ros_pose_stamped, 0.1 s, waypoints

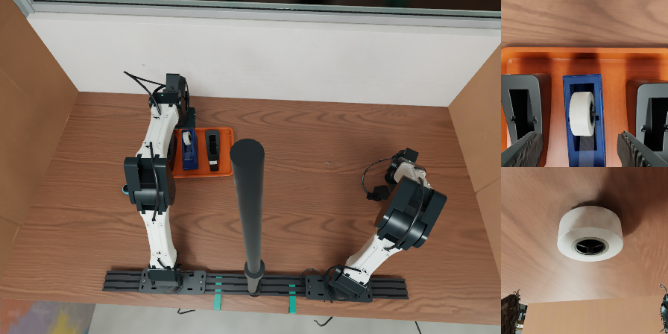R 258 -501 76, -20 -51 -84, 94 -35 -1, 85. L 508 271 172, 39 8 -92, 9 -99 -5, 51. Camera -107 17 1025, 47 1 -88, 4 -100 1
right_pose: {position: {x: 0.2583, y: -0.5011, z: 0.0762}, orientation: {x: 0.787, y: 0.548, z: -0.234, w: 0.158}}
right_gripper: {position: 0.0849}
left_pose: {position: {x: 0.5084, y: 0.2713, z: 0.1719}, orientation: {x: -0.979, y: -0.039, z: -0.199, w: 0.034}}
left_gripper: {position: 0.0509}

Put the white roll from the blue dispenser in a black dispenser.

right_pose: {position: {x: 0.2576, y: -0.5012, z: 0.0761}, orientation: {x: 0.787, y: 0.549, z: -0.234, w: 0.155}}
right_gripper: {position: 0.0850}
left_pose: {position: {x: 0.4981, y: 0.2706, z: 0.1405}, orientation: {x: -0.977, y: -0.077, z: -0.199, w: 0.019}}
left_gripper: {position: 0.0501}
